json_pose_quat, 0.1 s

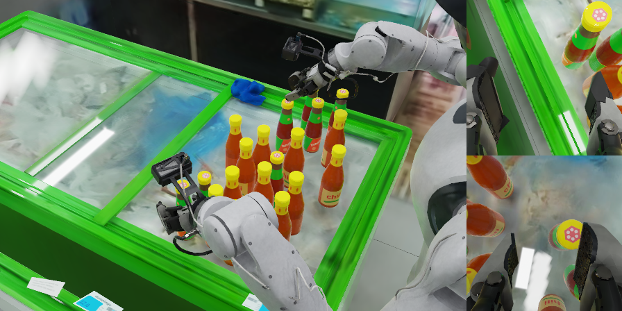R 484 -227 288, 70 13 -70, 18 -98 0, 48. L 519 249 285, 75 -33 -58, -40 -92 -1, 65. Camera 124 732 998, 36 -64 -68, -87 -49 0
{"right": {"position": [0.484, -0.227, 0.288], "rotation": [0.034, -0.919, -0.083, -0.384], "gripper": 0.048}, "left": {"position": [0.519, 0.249, 0.285], "rotation": [0.092, 0.869, -0.184, 0.451], "gripper": 0.065}}

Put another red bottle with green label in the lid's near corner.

{"right": {"position": [0.472, -0.177, 0.295], "rotation": [0.070, -0.906, -0.166, -0.382], "gripper": 0.049}, "left": {"position": [0.548, 0.205, 0.288], "rotation": [0.093, 0.892, -0.232, 0.376], "gripper": 0.049}}
